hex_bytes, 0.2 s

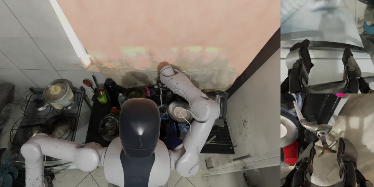R 156 962 660, -5 94 33, -44 -32 84, 44. L -690 1278 50, -26 93 27, -90 -13 -42, 60. Camera 1280, -1 85 52, 100 1 0

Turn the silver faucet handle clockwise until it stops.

7FE8028047FC800B64A4B8008008008008008007FA
